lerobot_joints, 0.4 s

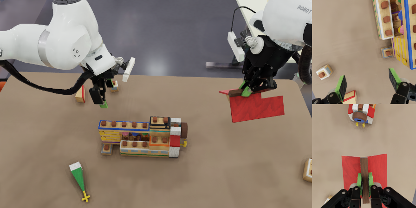R joints 4 -8 5 -117 16 108 -97, 500 -261 242, -6 25 -97, 98 21 0, 15. L joints -13 12 -9 -109 -6 124 76, 561 154 121, -2 -13 -99, -100 6 1, 84. Camera 12 -32 778, 62 3 -78, 4 -100 0
{"right_j1.pos": 4.0, "right_j2.pos": -7.5, "right_j3.pos": 4.9, "right_j4.pos": -116.8, "right_j5.pos": 16.5, "right_j6.pos": 108.4, "right_j7.pos": -97.5, "right_grip.pos": 17, "left_j1.pos": -13.4, "left_j2.pos": 12.1, "left_j3.pos": -9.0, "left_j4.pos": -109.3, "left_j5.pos": -6.5, "left_j6.pos": 123.7, "left_j7.pos": 75.9, "left_grip.pos": 96}

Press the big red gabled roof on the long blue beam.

{"right_j1.pos": 6.2, "right_j2.pos": -7.5, "right_j3.pos": 8.1, "right_j4.pos": -117.0, "right_j5.pos": 17.2, "right_j6.pos": 110.8, "right_j7.pos": -90.2, "right_grip.pos": 0, "left_j1.pos": -10.3, "left_j2.pos": 14.1, "left_j3.pos": -7.8, "left_j4.pos": -108.2, "left_j5.pos": -9.2, "left_j6.pos": 124.5, "left_j7.pos": 82.1, "left_grip.pos": 95}
